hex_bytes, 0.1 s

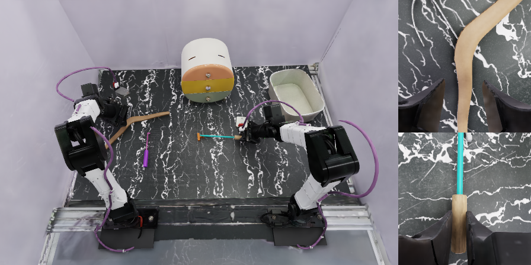R 152 911 504, -78 59 21, 8 -23 97, 17. L -371 889 585, 30 83 48, 86 -1 -52, 48. Camera 951, -2 86 50, 100 3 0

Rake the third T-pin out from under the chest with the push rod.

8087AC7EE75E7DE89DFFF800800800800800800767
